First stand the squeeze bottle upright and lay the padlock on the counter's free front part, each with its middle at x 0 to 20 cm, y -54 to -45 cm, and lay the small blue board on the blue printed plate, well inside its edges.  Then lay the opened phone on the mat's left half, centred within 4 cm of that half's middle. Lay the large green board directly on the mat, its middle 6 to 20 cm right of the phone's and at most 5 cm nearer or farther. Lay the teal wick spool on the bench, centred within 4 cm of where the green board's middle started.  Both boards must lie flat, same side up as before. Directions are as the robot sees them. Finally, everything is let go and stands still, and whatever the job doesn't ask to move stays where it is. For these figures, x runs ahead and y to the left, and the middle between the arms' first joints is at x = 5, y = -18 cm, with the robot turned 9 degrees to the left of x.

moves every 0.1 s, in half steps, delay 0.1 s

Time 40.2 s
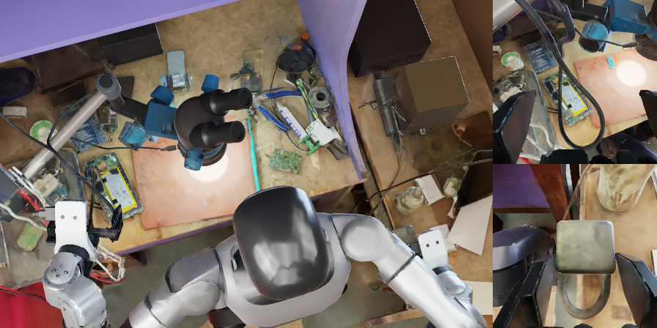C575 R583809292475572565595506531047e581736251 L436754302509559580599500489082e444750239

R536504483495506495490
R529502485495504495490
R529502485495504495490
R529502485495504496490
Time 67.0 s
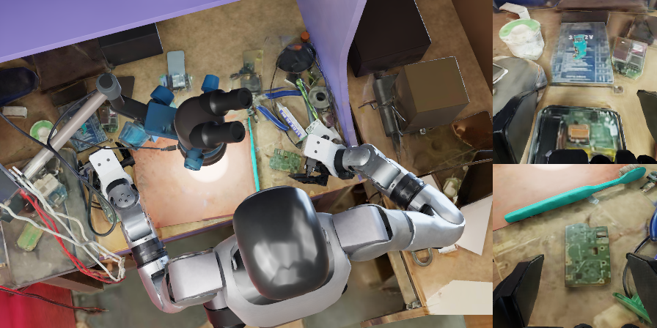C575 R525809335426565519526501597065e587764294 L423809340453544576587510548079e464787266

L515500463
L513504466496500499500
L512506466494500498500
L512508464493500496500
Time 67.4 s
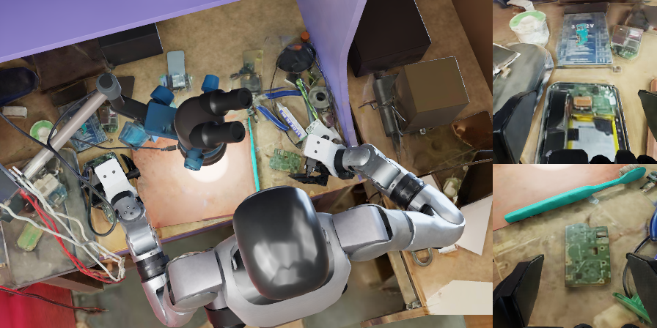C575 R525809335426565519526501597065e587764294 L425808334453546576587512547080e466787259

L510506470493498496500
L506508472495498496500
L502508478
L500508477
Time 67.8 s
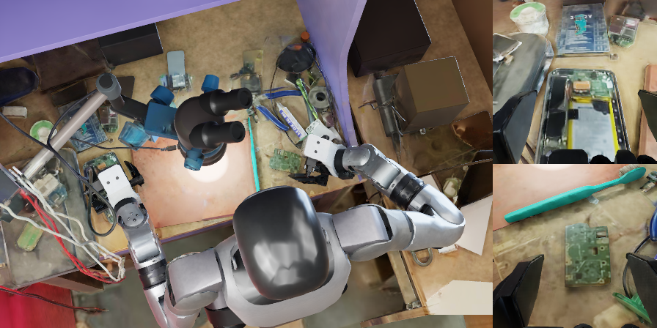C575 R525809335426565519526501597065e587764294 L427809330454548575588513546080e467787256

L503506476497498497500
L503506474
L503506474495498496500
L501508480494498498500
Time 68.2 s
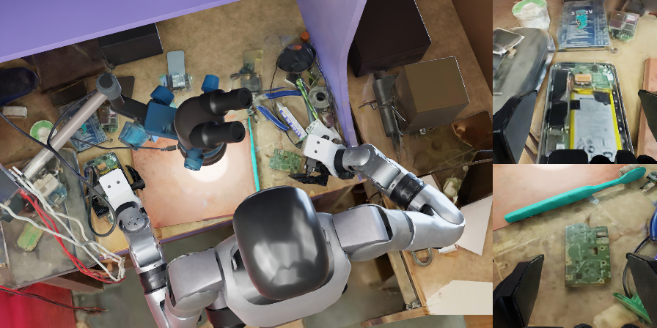C575 R525809335426565519526501597065e587764294 L428809328454549575588512546080e467787254

L500508485
L497508487
L497508487
L497508487
L497508487
L497508487
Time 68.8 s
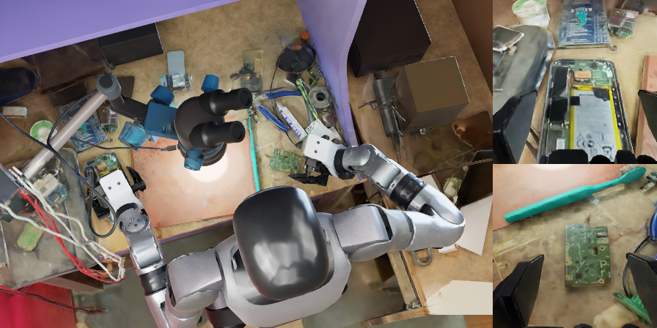C575 R525809335426565519526501597065e587764294 L429809327455549574588512546080e468787254

L497504489
L498502493
L499502496
hold
